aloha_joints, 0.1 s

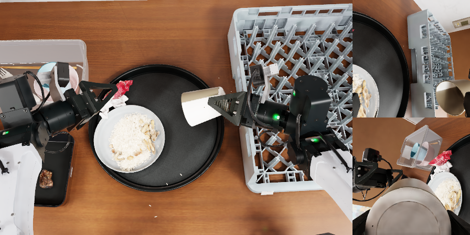R joints 9 78 38 16 -57 45, 317 -51 215, 36 91 -22, 32 -34 -89, 63. L joints 15 77 49 -22 57 -25, 340 193 203, 55 -73 -41, -3 -51 86, 93. Camera 24 43 888, 36 -1 -93, -2 -100 0
[0.267, 1.351, 0.861, -0.380, 1.000, -0.444, 0.99, 0.161, 1.355, 0.665, 0.277, -0.993, 0.780, 0.68]

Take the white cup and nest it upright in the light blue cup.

[0.183, 1.229, 0.637, 0.018, 1.135, -0.930, 1.00, 0.136, 1.446, 0.633, 0.575, -1.019, 1.198, 0.63]
